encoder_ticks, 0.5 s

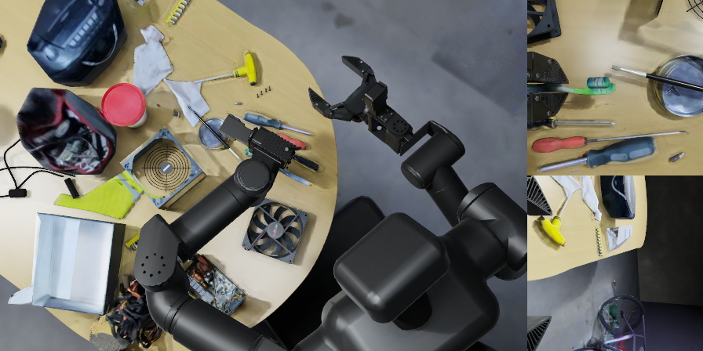R joints 22 -9 -3 -138 -10 38 4, 473 -220 166, 94 16 -29, 16 -99 -1, 108. L joints -75 26 -99 -107 162 -18 79, 369 4 61, 0 0 -100, 40 -92 0, 12. Camera 233 129 1409, 9 -7 -99, -57 -82 1
2304,1949,2009,477,1930,2477,2095,108,1192,2338,923,827,3891,1848,2949,12

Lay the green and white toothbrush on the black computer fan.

2304,1949,2009,477,1930,2477,2095,108,1181,2506,830,514,3819,1687,2945,0
